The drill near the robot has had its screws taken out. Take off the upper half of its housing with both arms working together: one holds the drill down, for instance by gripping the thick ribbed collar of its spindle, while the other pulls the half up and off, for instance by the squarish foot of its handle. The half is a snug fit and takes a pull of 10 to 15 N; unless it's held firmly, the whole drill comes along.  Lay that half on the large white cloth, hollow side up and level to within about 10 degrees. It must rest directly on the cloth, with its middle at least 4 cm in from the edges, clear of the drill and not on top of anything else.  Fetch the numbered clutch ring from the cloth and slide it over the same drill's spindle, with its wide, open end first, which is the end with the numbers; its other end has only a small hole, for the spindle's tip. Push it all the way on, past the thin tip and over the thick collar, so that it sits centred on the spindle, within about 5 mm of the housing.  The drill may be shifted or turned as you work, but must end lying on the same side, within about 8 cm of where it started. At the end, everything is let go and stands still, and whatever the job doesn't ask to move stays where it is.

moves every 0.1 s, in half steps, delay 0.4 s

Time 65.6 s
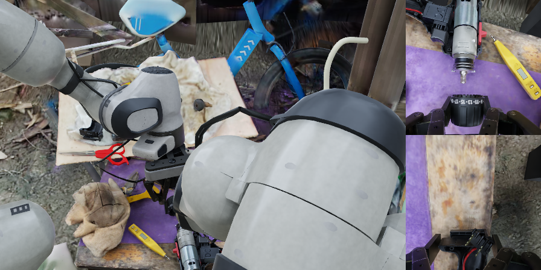C542 R526725391500600504504504400072e521574308 L483720421506595471403499476046e398582392

Re497504492 L523516482499502492490
Re497504492 L524514486501502492490
L524514488501502492490
L524514488501502492490
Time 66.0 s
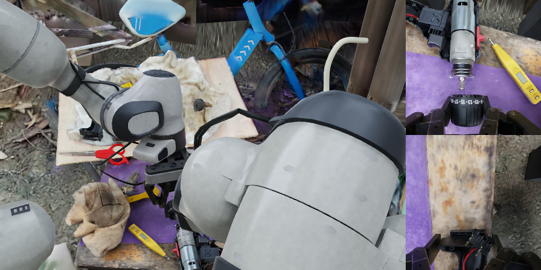C542 R526725391500600504504504400072e521575307 L483721419505595470403498477046e398582392

L524514488501502492490
L520512489499502494490
L515508491
L508504497
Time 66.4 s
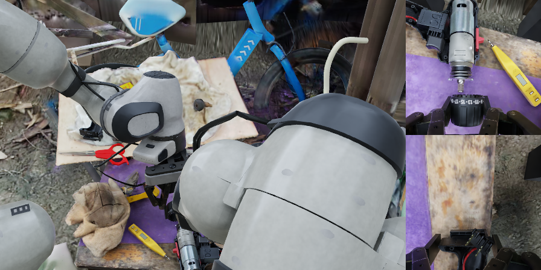C542 R526725391500600504504504400072e520575307 L483721418506595470403499477046e398582392

L502502502
L499500504
L499498506
L499498504
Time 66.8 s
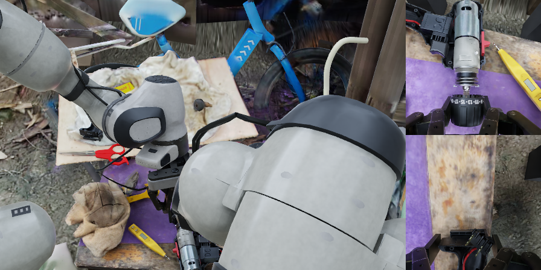C542 R526724391500600505504504400072e520575306 L486723416508595470402501478046e399583393

L501496504
L501496504
L501496504
L501496504
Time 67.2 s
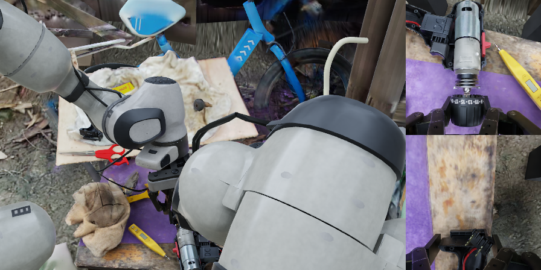C542 R526724391500600505504505400072e520575306 L486723416508595470402501478046e399583393

L501498504
hold
hold
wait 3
L499500492
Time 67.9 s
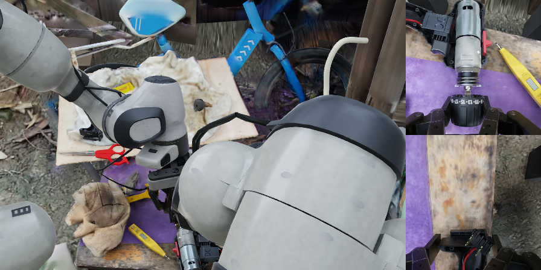C542 R526724391500600505504505400072e520575306 L486723417508595470402502478046e399583393

L500500486
L499500484498500500490
L501500480
L502500475
L503502471
L503502469
L501502471
L502502473
L503500479
L503500481
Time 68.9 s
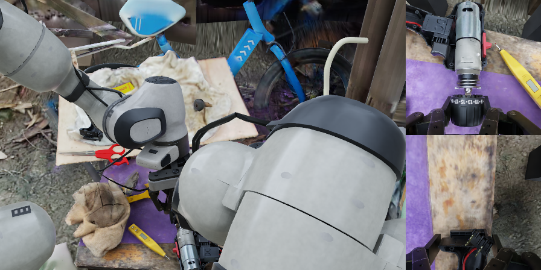C542 R526724391500600505504505400072e520575306 L486723416508595469402502479046e399583393

L502500486
L502500486
L502500486
L502500486
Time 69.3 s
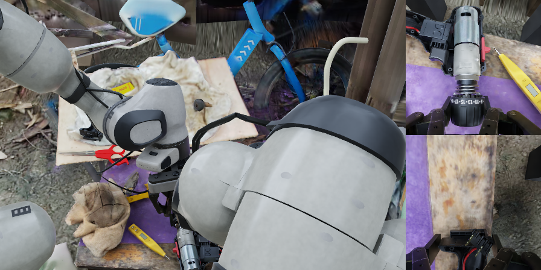C542 R526724391500600505504505400072e520575306 L486723414508595469402501479046e399583393

L502500488
L500500490
L497498496
L496498501
L494498503
L494498503
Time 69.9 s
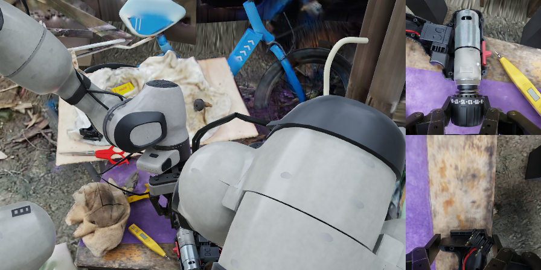C542 R526724391500600505504505400072e520575306 L487723412509595469402502479046e399583393

L494498503
L494498503
L496498503
L496498501
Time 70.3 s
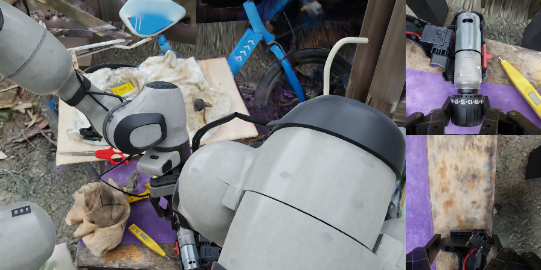C542 R526724391500600505504505400072e520575307 L487723412509595469403502478046e399583393

L496498501
L497498496
L501498492
L502498488
L503498483
L503500483
L504500485
L504498487
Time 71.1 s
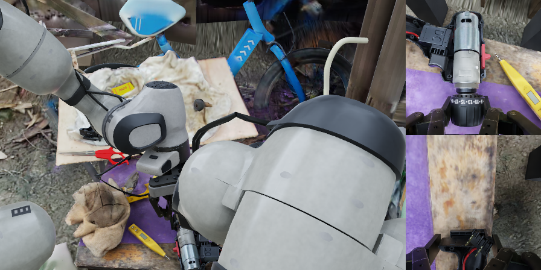C542 R526724391500600505504505400072e520575307 L487723411508595469402501478046e399582392

L502498489
L503500491
L501500494
L501502496
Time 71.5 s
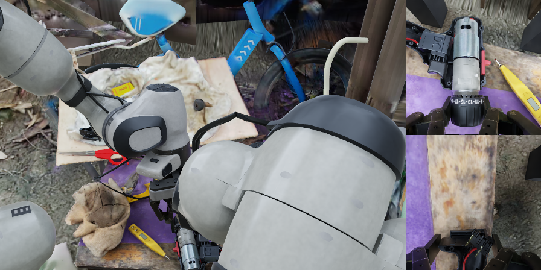C542 R526724392500600505504505400072e520575307 L487723409508595469402501478046e400582392

L503504493
L503504493
L503504491
L503504491
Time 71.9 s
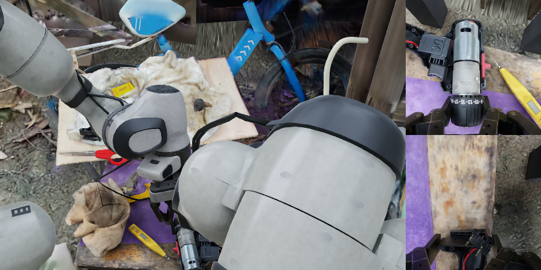C542 R526724392500600505504505400072e520575307 L487723409508595470402502478046e400581391

L502502489
L502502489
L502502489
L502502489
L502502489
L502502489
L502502489
L502502489
L502502489
L503502495
L502504502
L503504506
L503504506
L503504506
L505504503
L504504501
L504504499
L506504497
L506506497
L505506495
L505506495
L505504493
L507504493
L507506491
L507506491
L507506491
L507506493
L505504493
L505504493
L505504495
L503502495
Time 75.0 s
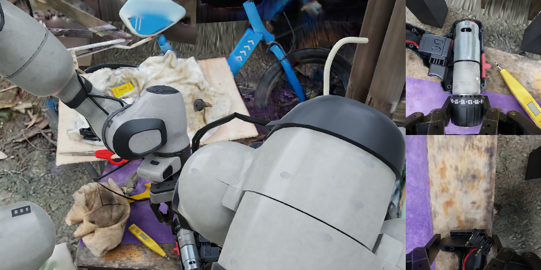C542 R526724391501600505504505400072e520575307 L487723408508595470403501478045e400581391

L503502495
L503502495
L503502495
L503502495
L503502495
L503502495
L503502495
L503502495
L503502495
L503502495
L503502495
L503502495
L503502495
L503502495
L503502495
L503502495
L506502499
L506502501
L506502501
L509502503
L508502501
L508502501
L508502501
L508502501
L506502501
L506502501
L506502501
L506502501
L506502501
L506502501
L508502499
L508502497
L510500496
L509500494
L509502492
L509502492
L509504490
L509506490
L508504489
L508502489
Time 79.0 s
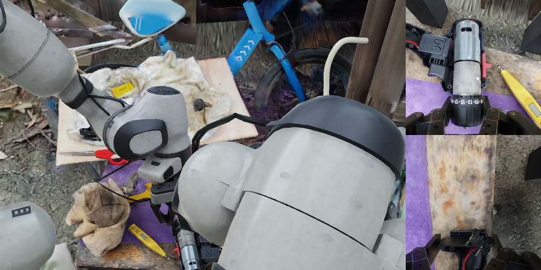C542 R526725391501600505504505400072e520575306 L488724408508595470403501478045e401581391

L508502489
L508502489
L508502489
L508502489
L508502489
L508502489
L508502489
L508502489
R498498502502500500516 L505502491
R498498502502500500516 L503502493
R498498502502500500516 L503502493
R498500498500500500512 L503502495
R502504486 L504504501
R505506479 L503506506
R507502479 L504508510
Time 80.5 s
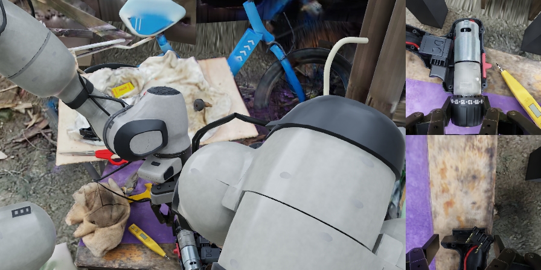C542 R526723393500600507503507400088e520575307 L488724407508595469402501478045e401581391

R507498479 L504510510
R507492479 L504510510502498498517
R506488475495496497500 L504510510502498498517
R507484470493496495500e514508447 L504506510502498498517
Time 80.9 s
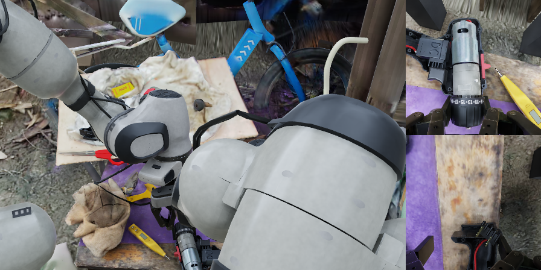C542 R525723394500600507503507400088e521575307 L488724406507595468402500479045e402581392

R513482467493496495500e514512439 L504502510502498498512
R518476471495496493500 L503482516
R524472476496496490500 L502464524
R527466479496496490500 L495436531
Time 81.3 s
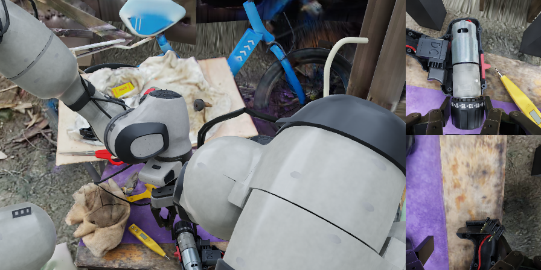C542 R524720395497600508502508400088e522574305 L488725405507595468402500479063e402581392

R529466481498496490500 L484420537
R529470481498496490500 L472418541
R531474481498496488500 L466426542506502501500
R531480479496498488500e495538434 L466438538507504503500
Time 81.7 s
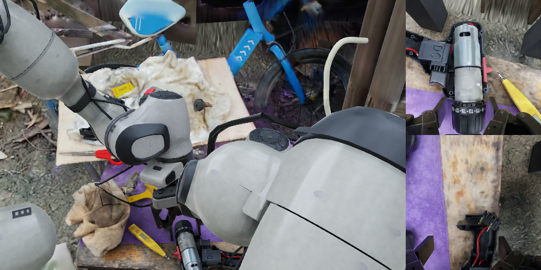C542 R523715395496600506502506400088e525575299 L490721405510594467403502477062e400580390

R529484479496498488500e492538440 L469450533504504501500
R529486479496498490500 L472458529504504501500
R529488479496496490500 L476464528
R527492477496496490500 L478466528504504501500
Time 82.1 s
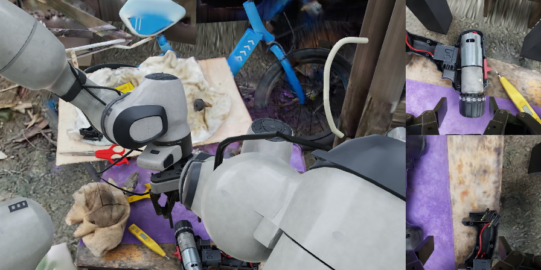C542 R524711396496600507502507400088e526576294 L488712407510594468403502476062e397577386

R524494476496498490500 L478466528504504501500
R524496476496498490500 L479466530504504501500
R524496476496498490500 L479466532506504501500
R526498473496498490500e494530461 L479470534506504501500
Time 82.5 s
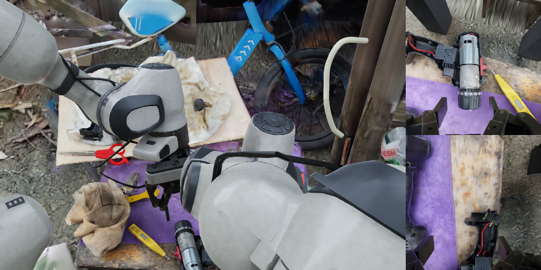C542 R525708396496600507502507400088e525579291 L487709408510594467403502476062e395575382

R524500474494498491500e494528463 L481476532506504501500
R526502473494498491500 L482480529507502503500
R524502476496498490500 L482482529507502503500
R525504478496498490500 L484484529507502503500
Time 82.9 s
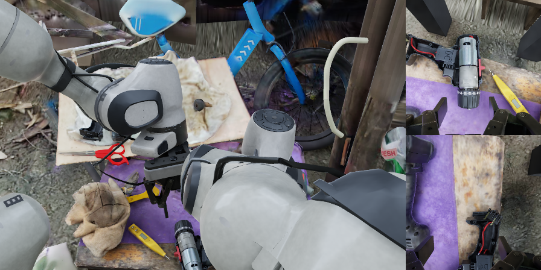C542 R525707397496600507502507400088e525580289 L486706408510594467403502476062e394575381

R522504476497498492500 L482484529505502503500
R521504478497498492500 L484486527
R516502485499498494500 L489488522
R509500492 L499490516
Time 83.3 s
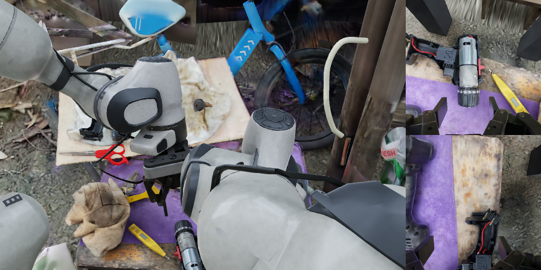C542 R525707396497600507503507400088e524581287 L486705409510594467403502476062e393574380

R504500497 L503494508
L504498501
L504500499
L504502497
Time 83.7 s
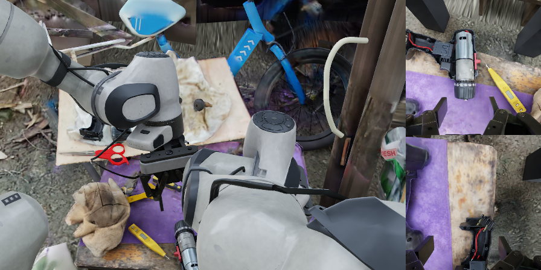C542 R528707393501600506504506400088e524583285 L483704412508595469403501477062e394573378

L504502497
L504502497
L504502497
L504502497
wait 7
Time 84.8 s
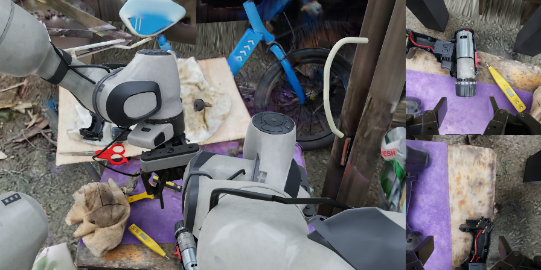C542 R528707393501600506504506400088e524583284 L484703412508595469403501478062e394573378

hold
hold
hold
hold
R496500503
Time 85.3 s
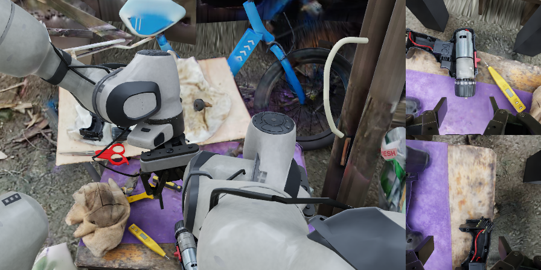C542 R528707393501600506504506400088e524583284 L484704412508595469403501477062e394573378

R496498503
R496498503
hold
hold
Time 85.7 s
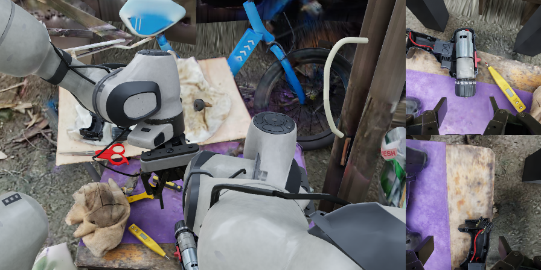C542 R528708393500600505503505400088e525583284 L484704412508595469403501478062e394573378

hold
hold
hold
hold
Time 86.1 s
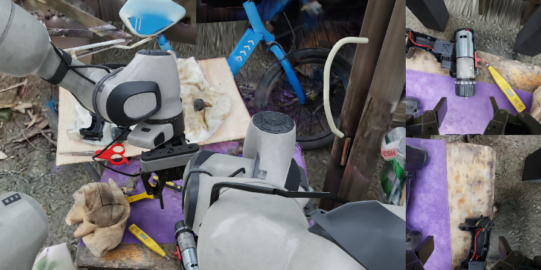C542 R527707393500600505504505400088e525583285 L484703412508595469403501477062e394573378

hold
hold
hold
hold
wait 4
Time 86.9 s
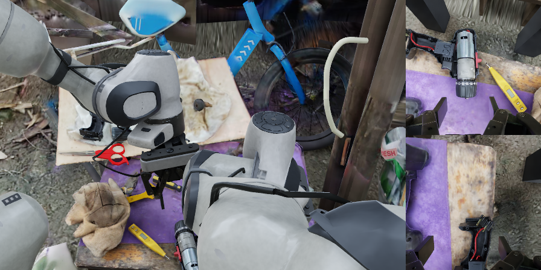C542 R528707393500600505504505400088e525583285 L484703412509595469403501477062e394573379

done
